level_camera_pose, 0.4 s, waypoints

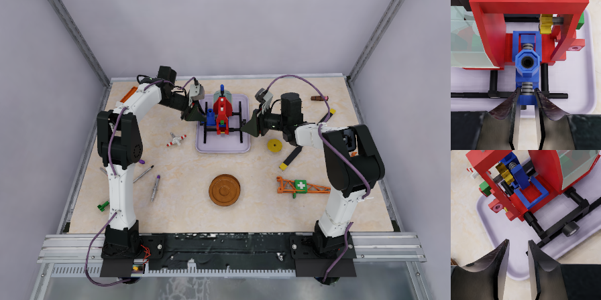R 56 755 525, -86 32 40, 50 34 79, 24. L -105 766 583, 87 50 0, 1 -1 -100, 16. Camera 855, -2 87 49, 100 2 0
R514689381414532540550534579024 L474691396587550500501499400016

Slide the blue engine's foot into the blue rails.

R514689381414532540550534580023 L473692396586551500501499400000
